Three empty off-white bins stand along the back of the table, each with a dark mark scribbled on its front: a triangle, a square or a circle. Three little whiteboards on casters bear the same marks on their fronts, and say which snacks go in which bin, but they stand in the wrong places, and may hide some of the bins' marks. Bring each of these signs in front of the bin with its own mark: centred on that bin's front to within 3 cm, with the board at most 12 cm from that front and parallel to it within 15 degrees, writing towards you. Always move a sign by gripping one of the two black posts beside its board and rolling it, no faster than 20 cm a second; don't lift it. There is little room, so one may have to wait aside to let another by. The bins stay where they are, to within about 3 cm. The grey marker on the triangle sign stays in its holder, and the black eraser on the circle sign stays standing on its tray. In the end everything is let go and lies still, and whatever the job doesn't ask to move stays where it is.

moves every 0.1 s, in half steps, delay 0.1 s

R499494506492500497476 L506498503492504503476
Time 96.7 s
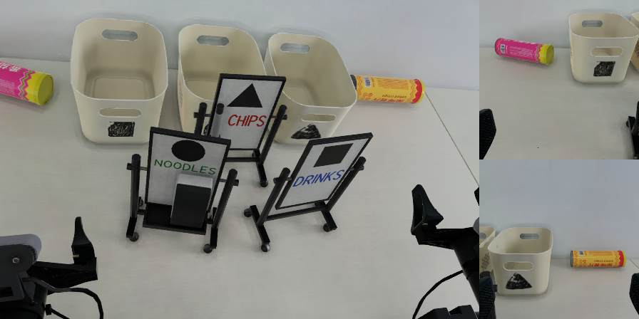C550 R614619346490500599599494510105 L463633319483526595598493519106

R498488512482500495476 L513496506485508504476
R489470537461496492463 L532482519468524512464
R482452558443494492474 L548468531455538516475
R455444587432484492464 L565458552449556521464
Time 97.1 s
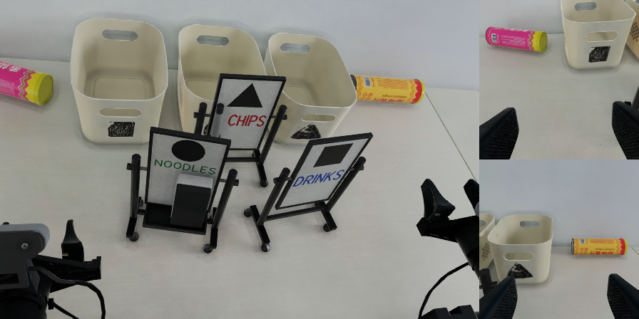C550 R613617350489515598599494512064 L465634321489539591599499512065

R433448604428474494475 L561468551451554521474
R445470573452478497487 L552470548466550515488
R425484570458468496500 L553474556470564510500
R408492578456462494500 L563472570469580508500
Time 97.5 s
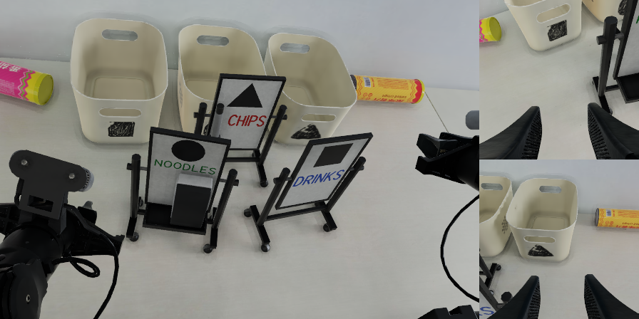C550 R604609364479547586597497525033 L474629328508563577598509482034

R383502586454450485500 L562470575476592501500
R367512582456442482500 L553474570483590492500
R359534565459438476500 L533478551494568487500
R357546552463436473500 L521480535500550486500
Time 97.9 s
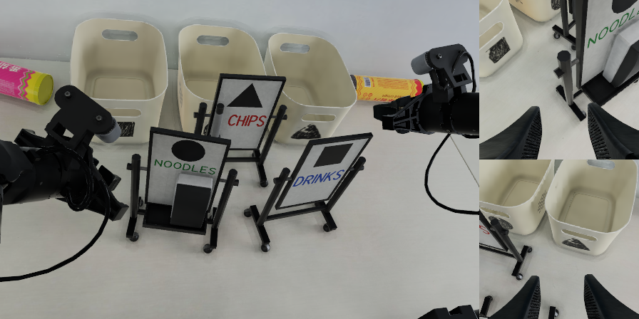C550 R585611379464570562586500551033 L482627340540573555579502439034

R368554536471440474500 L512484518504528488500
R379558525477444475500 L509486509503514492500
R411546514486456482500 L508488503503506496500
R438532507492468487500 L504488503
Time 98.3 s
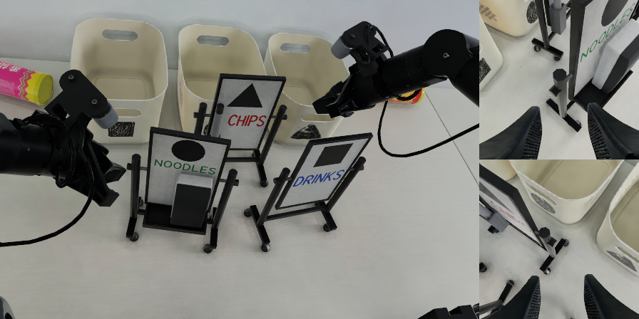C550 R563620385458584535565501576033 L484626343551571548570498428034

R469514502497482492500 L504490503
R488502500501492496500 L504490503
R496496499 L504492503
R500496502 L502494502
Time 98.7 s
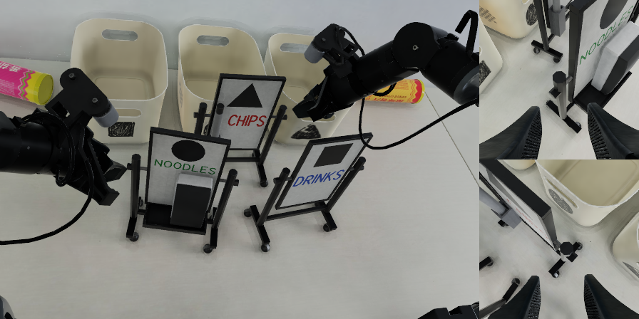C550 R557624385458586528558501582033 L484626344552571548569498428034

R500496502
R500496502
R500496502
hold
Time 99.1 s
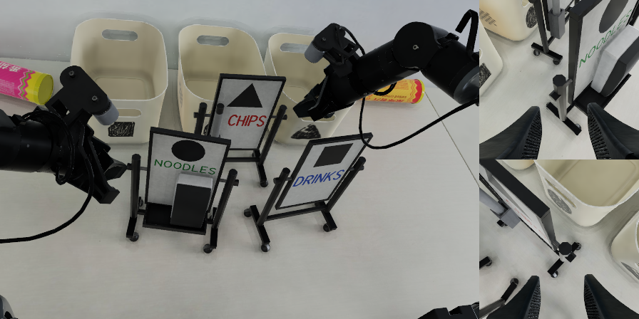C550 R557623386458586529557501582033 L484625344552571548569498428034

hold
hold
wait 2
R493516509 L510512512
R486532516 L519524523502500500500
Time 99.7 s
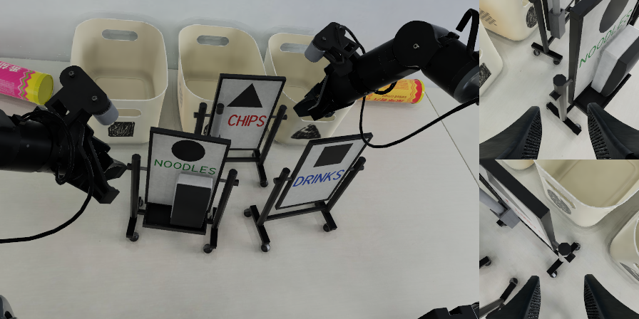C550 R557623386458586529557500582033 L484625344553571548569498428034

R476548525 L527540534
R469556530504500503500 L531552539
R472550526 L528548532
R477540519 L521540523
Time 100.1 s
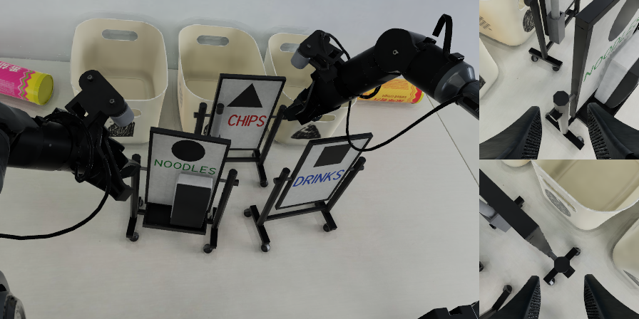C550 R555630389459587528556500583033 L488629348554570547568498427034

R486524510 L510526512
R492512503 L506516503
R496506499 L502510498
R496504499 L503510496
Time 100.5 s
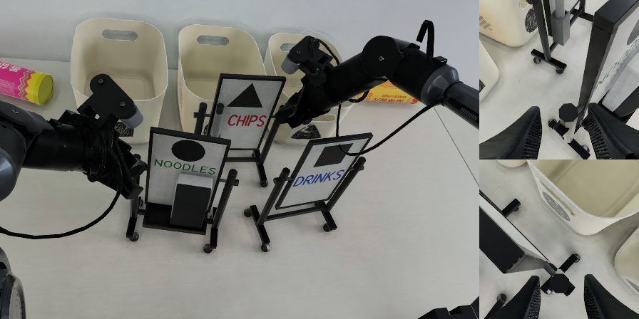C550 R552634391459587529556499583033 L490633352553570549569499427034

R496504499 L501510496
R496504499 L501510496
L500508498
L500504498
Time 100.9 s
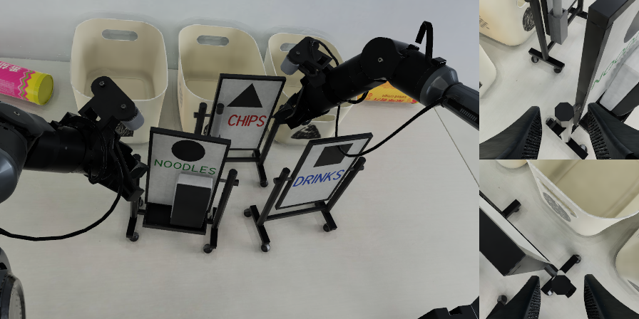C550 R552635391458586529556499583033 L491634351553570548569498427034

hold
hold
hold
hold
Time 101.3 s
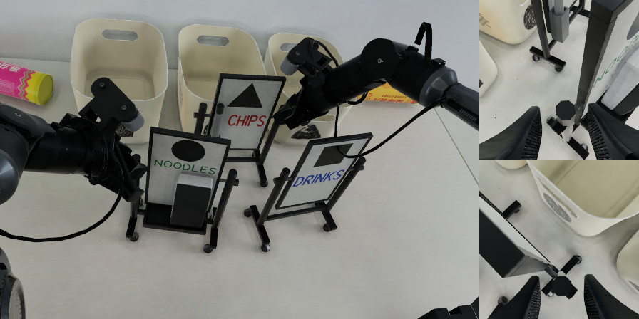C550 R552635391458586529556500583033 L491634351552570548569499428034

hold
R500498500500500500467 L500500500502502500466
R500498500500500500467 L500500500502502500466
R500500500500500500482 L500500500502500500481
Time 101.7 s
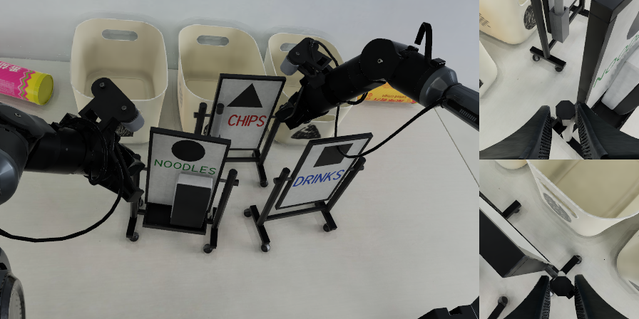C550 R552635391458586529556500583016 L491634351552570548569499428016

R502500500500500500488 L500500500500500500488
R502500500500500500488 L500500500500500500488
R500500500500500500488 L500500500500500500488
R508500501
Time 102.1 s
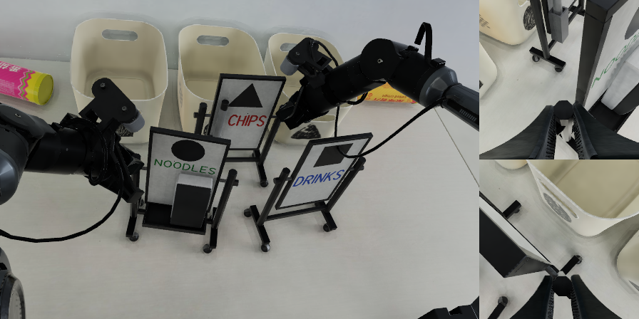C550 R552635391458586529556500583013 L491634351552570549569499427013

R514500502
R534500505
R553502508
R575502513500504500490 L501500506
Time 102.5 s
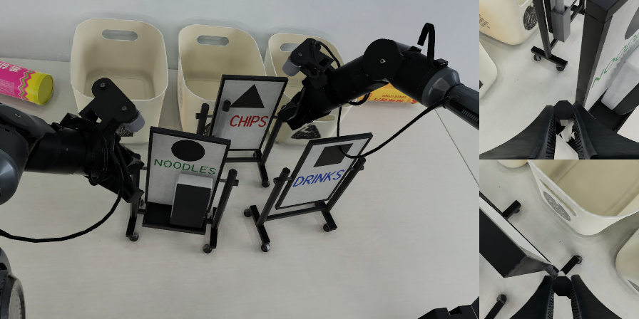C550 R554635391458586529556500583013 L491634351552570549569499427013

R587502514 L500500512500498500490
R591502515500504498490 L504500529500494500490
R591502515 L508498546500490500490
R589502513496504497490 L507498566500486500490
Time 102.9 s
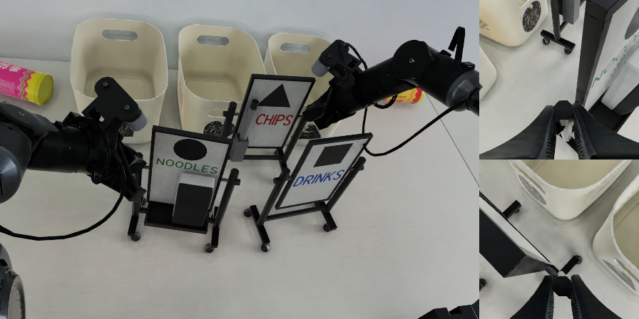C550 R565635394458585531557499582013 L491634352552570548568499427013

R589504511 L507498578500482500490
R592504509 L509498582500480500490
R592502507 L511496582500480500490
R592502503 L518496575500482500490
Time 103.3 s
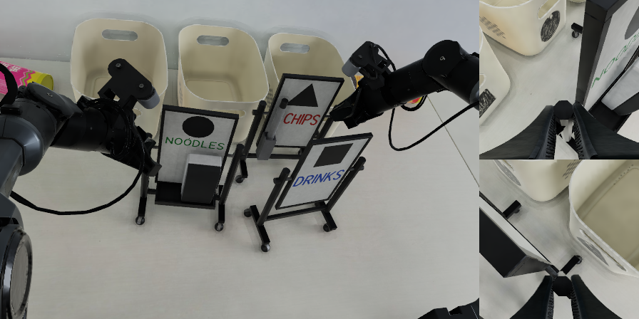C550 R581635397459586531560499580013 L494634364548570553574499433013

R591502499 L523498566500486500490
R581502495 L535498555500490500490
R572502492 L541498550500492500490
R552502489 L554498546
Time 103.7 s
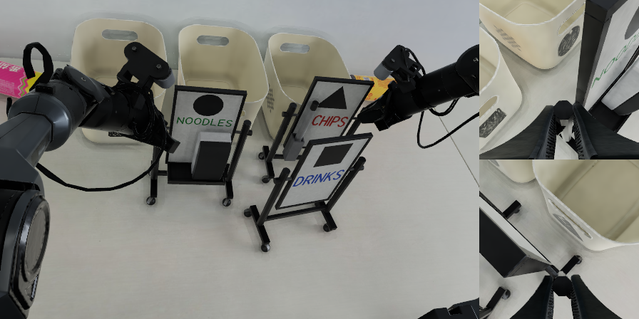C550 R595635398459586532560499580013 L498634374544570556579499439013

R536502489 L565498543
R520502491 L567498538
R509502491 L564498531
R505502493 L550498521
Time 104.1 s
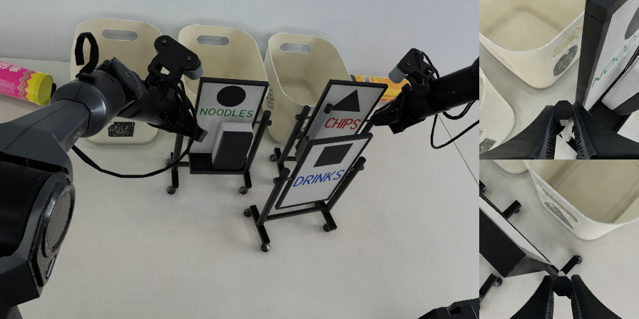C550 R601635398459586532560499580013 L508634381543570557581499441013

R505502493 L535498513
R505502493 L519500507
R503502494 L509500505
R501502496 L505500505
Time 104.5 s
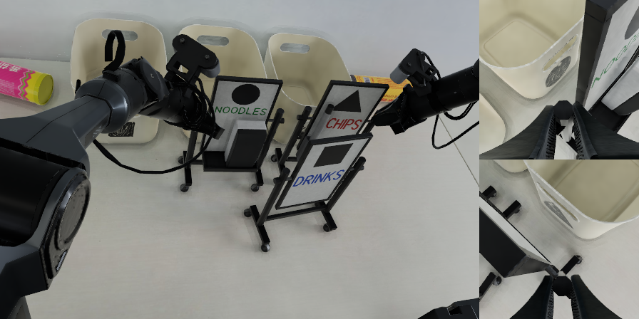C550 R601635398459586532559499580013 L513634383542570557581499441013

L504500503
L504500503
L504500503
hold
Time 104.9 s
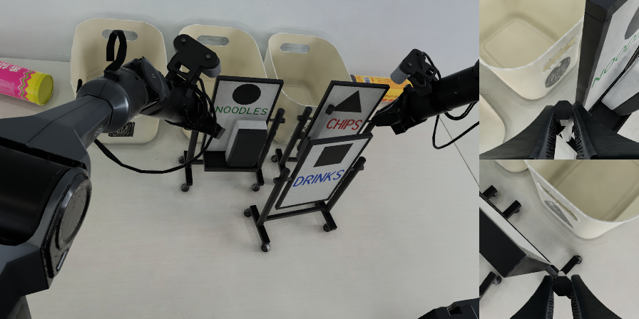C550 R602635398459586531559499581013 L513634383542570557581499441013

hold
hold
hold
hold
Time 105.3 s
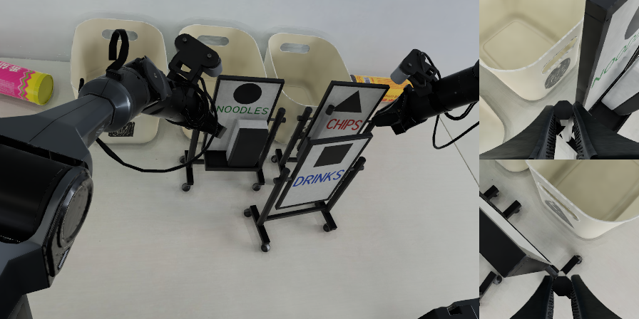C550 R602635398459586531559499581013 L514634383542570557581499441013

hold
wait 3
R502498498500502500520 L498500498500500498520
R502498498500502500520 L498498498500500498520
R507486495500502500515 L493490491500500500515
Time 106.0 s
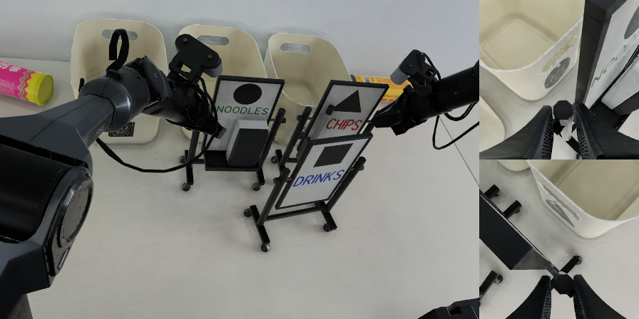C550 R601635397459586530559500581023 L514634383543571556580500440023

R513468496 L488480484
R532430486506508501500 L484468473
R547396478510514503500 L480458469501494496500
R560374476519538511540 L489458460497492495500
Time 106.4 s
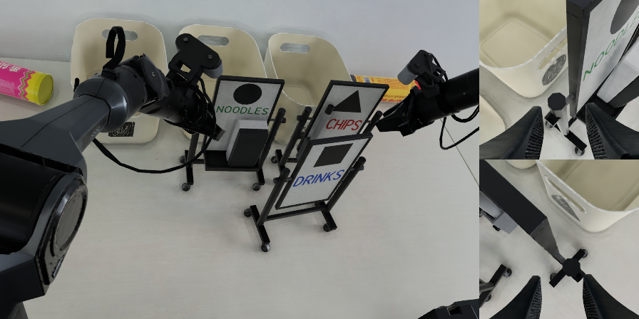C550 R604631394458586530561503579032 L513632381543571555579500438032

R564370475523558519540 L502464456495492495500
R551396481522554519540 L529470441488490498500
R536426489518542515525 L555474427482490499500
R520458503513526508512 L579478416480488501500
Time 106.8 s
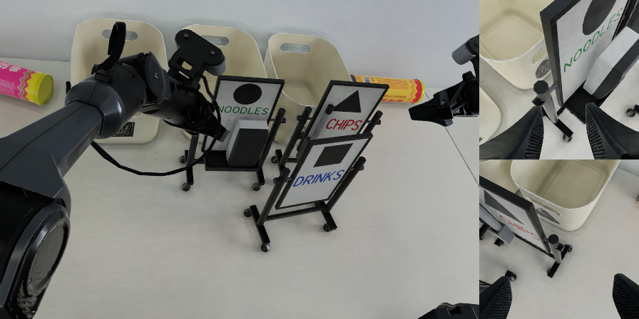C550 R613613388460579547578503562083 L515627373541574553581498441032

R511476510510514503500 L591478416479486503500
R508484513508508501500 L600476419488484502500
R506486513508506499500 L602478422492480503500
R506486513508506499500 L597478429500478502500
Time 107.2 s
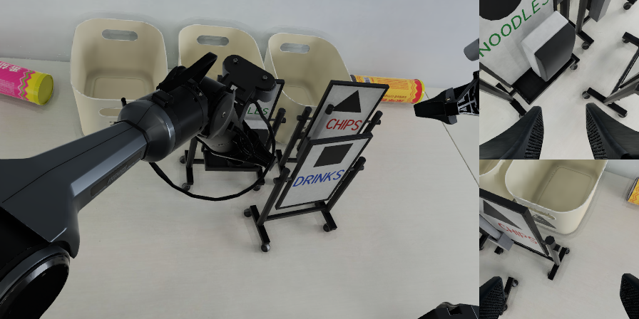C550 R614611387462577550582504557090 L530626358534582546583496445032

R506486513508504499500 L592480438504478501500
R505488509506502499500 L567488457504482499500
R503492507 L549492471505484497500
R503494505 L526492488503490496500
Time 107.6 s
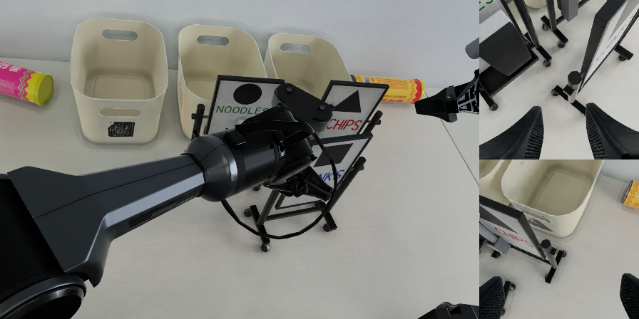C550 R614610388462576552583503556090 L544625348527583549588500452032

R502494502 L512490498503494496500
R502494502 L506490501501496494500
R500496502 L506492501501498494500
L506492499501498494500
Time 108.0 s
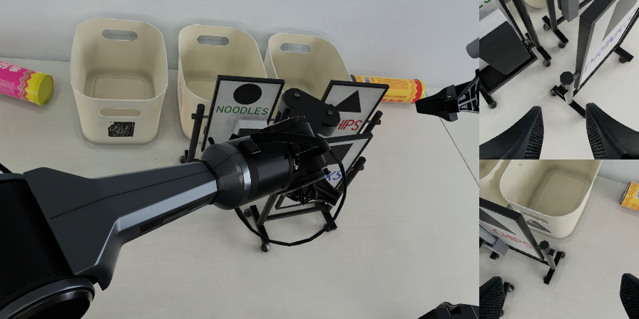C550 R615610389463576553583502555090 L546625347524583551589502455032

L506492499
L506492499
L506492501
L504492501
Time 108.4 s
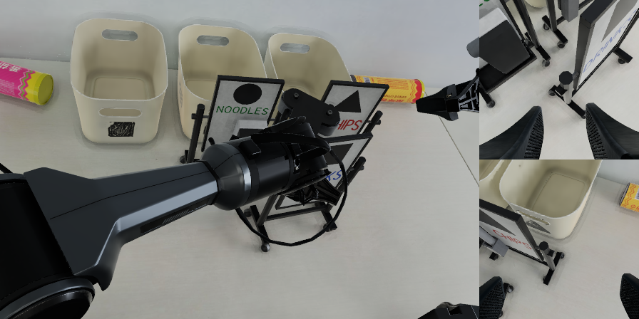C550 R615609389463576553583502555090 L546625347524583551590501456032

L504494501
L504494501
L502496500
L502496500
hold
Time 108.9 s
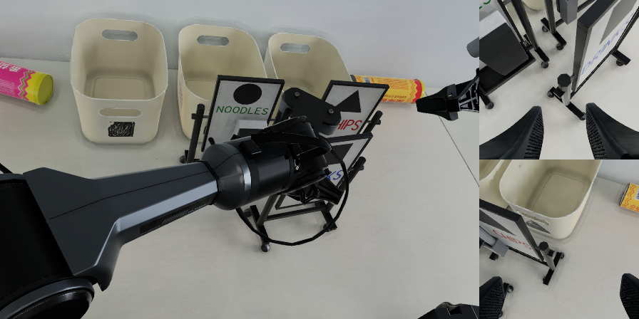C550 R615609389463576553583502555090 L546624347525582551590500456032

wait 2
L507514511
L513528522
L518544533502500498500
L519558539
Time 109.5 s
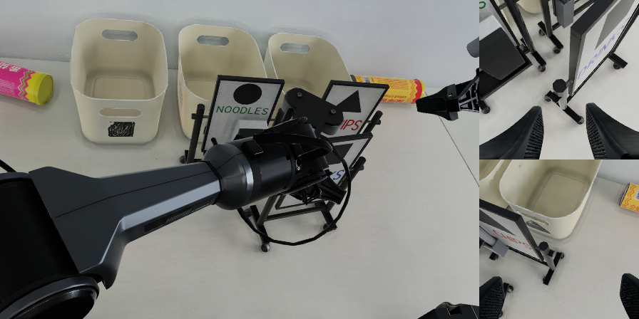C550 R615609389463576553583502555090 L548624347527581552589499455032

L513554536
L506552527
L498540516
L493528507
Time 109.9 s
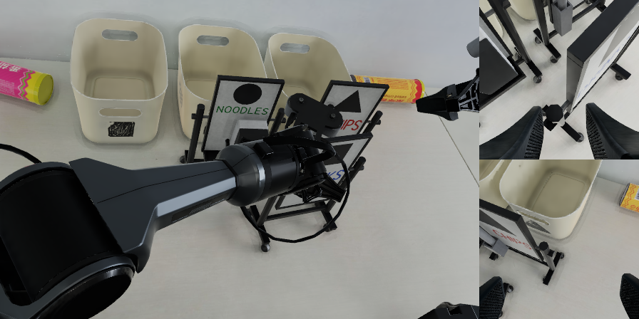C550 R615609389463576553583502555090 L552631353529580553589498455032

L492522503
L490520503497498506500
L490520503497498506500
L490522501495498505500
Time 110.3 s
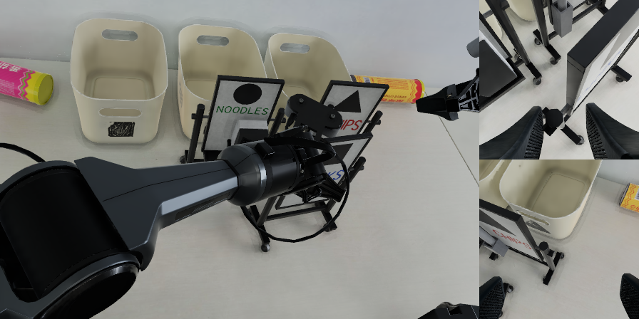C550 R615609389463576553583502555090 L552631354529580553589498455032

L490518501
L492512499
L496508497
L498504498
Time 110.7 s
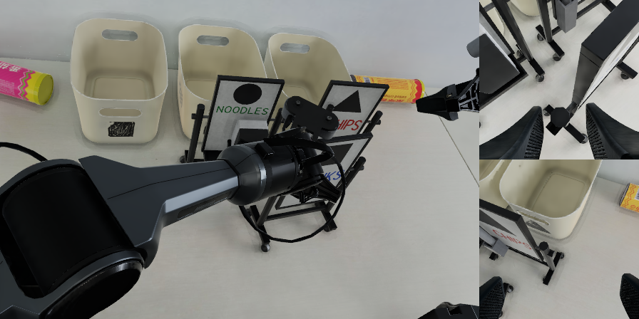C550 R615609389463576553583502555090 L551633354527581553590499456032

L498504498
hold
hold
hold
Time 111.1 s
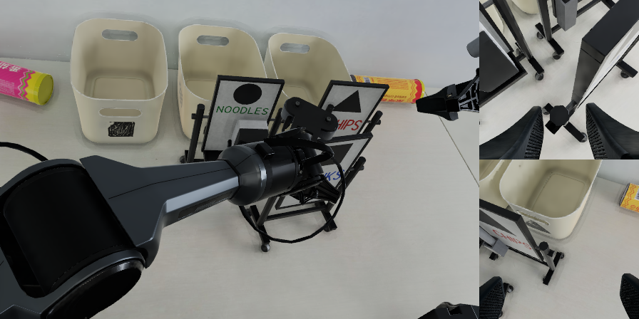C550 R615609389463576553583502555090 L551634354527581552590499456032

hold
hold
L500500500502502500468
L500500500502502500468
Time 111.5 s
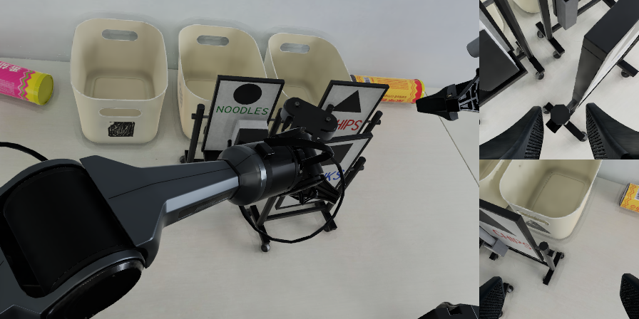C550 R615609389463576553583502555090 L551634354526581552590499456024

L500498500500502500483
L502496500500500498488
L502498500502500500488
L502498500502500500488
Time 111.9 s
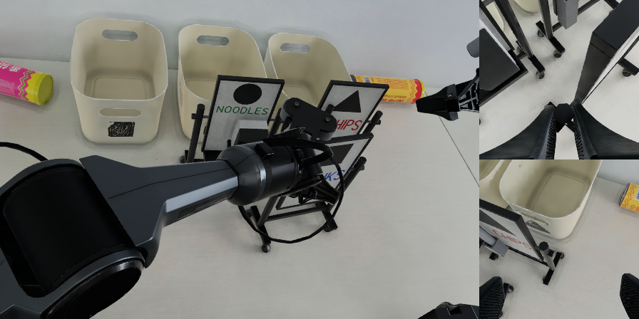C550 R615609389463576553583502555090 L551634354526581552590499456013

L494498499500502500490
L486498498
L464500495502506500490
L447500492502510500490
L429502490500512500490
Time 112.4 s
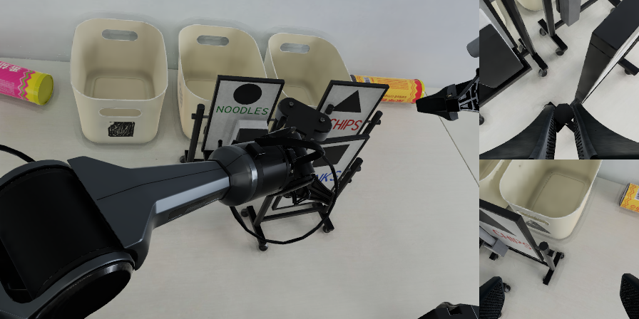C550 R615609389463576553583502555090 L547634353527581552589499454013

L421502487500514500490
L415502486500514500490
L415502486502514500490
L415502486502512500490
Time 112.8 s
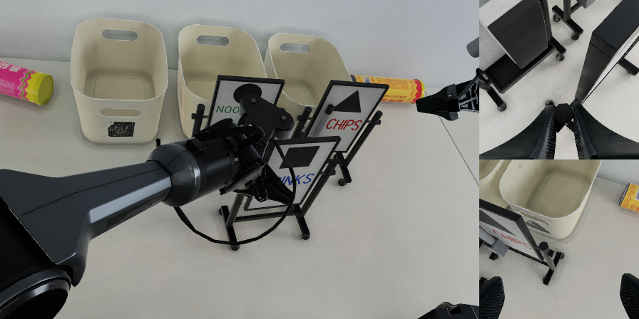C550 R615609389463576553583502555090 L533634351531581549586499448013

L417502486502510500490
L417502488502508500490
L417502488500508502490
L415502488500508502490
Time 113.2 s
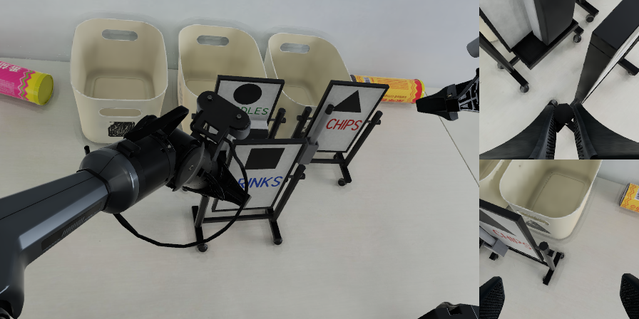C550 R615609389463576553583502555090 L519634349533581548583499444013

L415502486500508502490
L415502484500508500490
L415504484500510500490
L417504484500510502490
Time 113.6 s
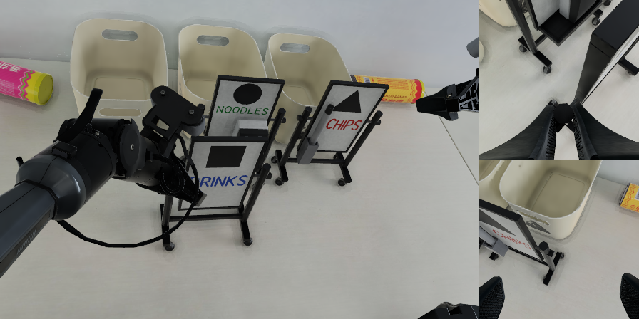C550 R615609389463576553583502555090 L503634348534581548582500442013

L419502487498508500490
L419502488498506500490
L418502492498508500490
L419502499500508500490
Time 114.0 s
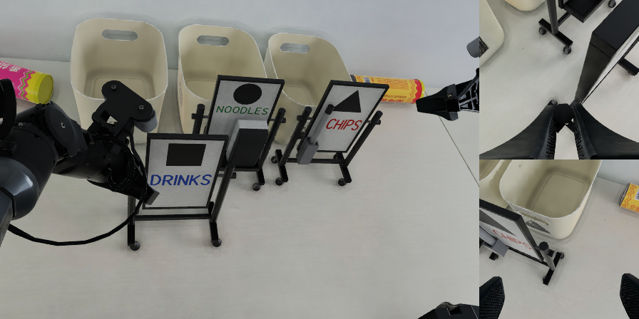C550 R615609389463576553583502555090 L488634347535581547581499441013

L421500505500508500490
L422500521500506500490
L425500532
L436498550
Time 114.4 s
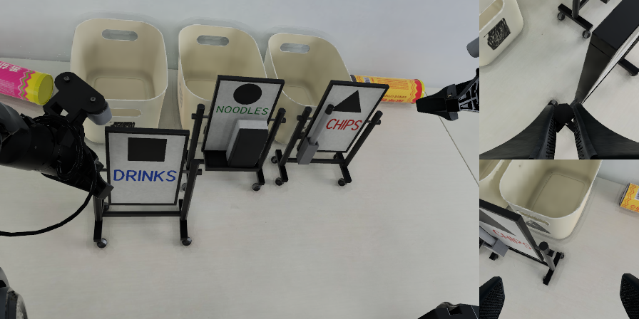C550 R615609389463576553583502555090 L474634348536581546579499439013

L447498561500500500490
L461498573500496498490
L470496581500494498490
L479496578500494498490
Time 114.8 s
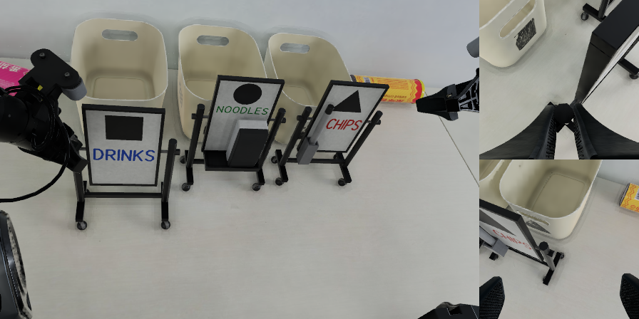C550 R615609389463576553583502555090 L466634356536581546579499439013

L486496573502492498490
L494496556502494498490
L498498542
L500498526
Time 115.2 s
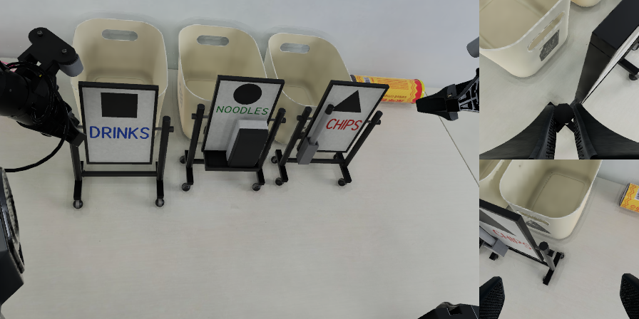C550 R615609389463576553583502555090 L463634368535581547581500441013

L502498516
L503498510
L503498508
L503498508
